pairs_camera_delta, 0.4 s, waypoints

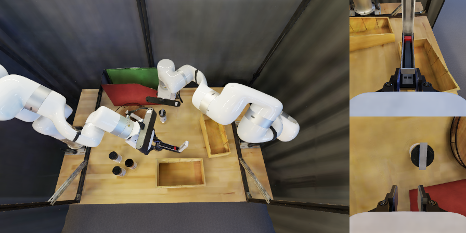R -41 -92 963, 0 43 90, -98 -16 7, 31. L -71 136 740, 68 47 56, -18 85 -50, 23. Camera 1002, 0 -43 -90

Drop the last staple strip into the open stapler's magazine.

R: position x=-34 y=+49 z=-3 rotation rx=+0.0 ry=+0.0 rz=+0.1 grip=-1 | L: position x=+0 y=+1 z=-2 rotation rx=+0.0 ry=+0.1 rz=+0.0 grip=-23
